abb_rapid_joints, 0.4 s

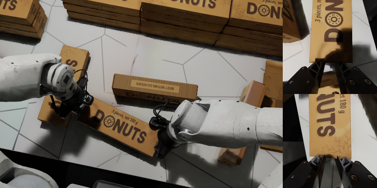R joints -166 61 128 -117 94 30 5, 224 -43 36, -23 28 -93, 93 -21 -29, 21. L joints 154 33 -114 -110 -33 12 -40, 289 239 37, -13 -23 -97, -98 21 8, 21. Camera 106 -7 1073, 26 6 -96, 23 -97 0
T_ROB_R: MoveAbsJ [-165.6,60.9,128.4,-117.3,94.3,30.5,5.0], vmax, fine, tool0;
T_ROB_R: g_MoveTo 20.5;
T_ROB_L: MoveAbsJ [153.9,32.6,-114.0,-109.8,-33.0,12.1,-40.2], vmax, fine, tool0;
T_ROB_L: g_MoveTo 21.1;

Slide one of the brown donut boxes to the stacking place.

T_ROB_R: MoveAbsJ [-158.7,61.9,126.2,-118.0,94.5,29.1,10.3], vmax, fine, tool0;
T_ROB_R: g_MoveTo 19.5;
T_ROB_L: MoveAbsJ [150.2,30.9,-114.8,-113.9,-35.2,15.1,-41.6], vmax, fine, tool0;
T_ROB_L: g_MoveTo 20.0;
